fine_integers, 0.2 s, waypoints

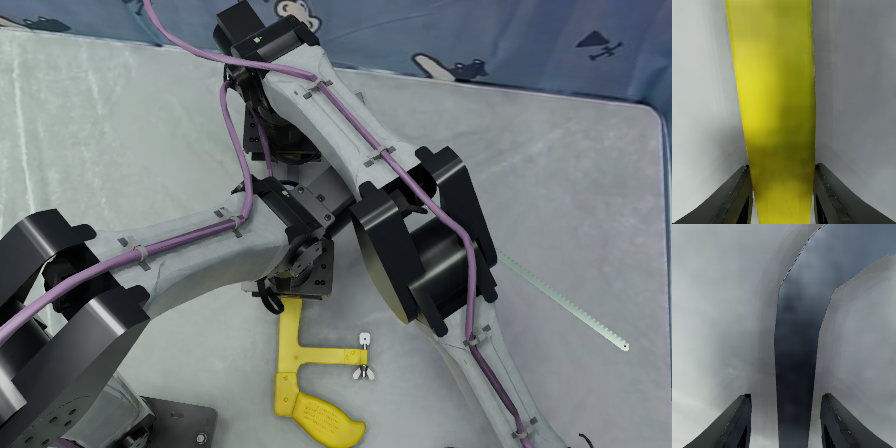R 368 106 17, 0 1 -100, 13 -99 -1, 34. L 201 75 15, -1 1 -100, 10 -99 -1, 29. Camera 53 -5 800, 28 4 -96, 15 -99 0
36822,10623,1654,-31249,-2078,22,3387,20051,7459,1482,-31273,-1605,156,2932

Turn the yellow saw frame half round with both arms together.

36766,10363,1152,-31372,-1942,111,319,19926,7534,1553,-31282,-1732,272,1590
